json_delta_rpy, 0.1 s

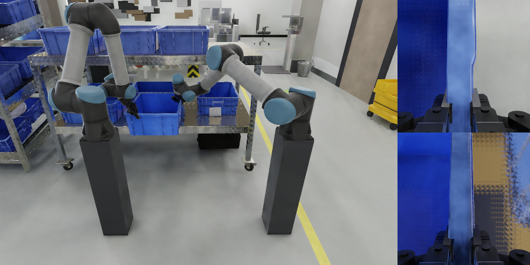R 648 121 153, 61 -1 -79, -1 -100 0, 10. L 400 390 152, 0 -47 -88, -100 1 0, 10. Camera -1045 -3 758, 89 -1 -45, -1 -100 0

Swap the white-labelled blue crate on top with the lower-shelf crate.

{"right": {"position": {"x": -0.2, "y": -0.1, "z": 8.2}, "grip": 0.00}, "left": {"position": {"x": -0.2, "y": -0.1, "z": 9.0}, "grip": 0.00}}
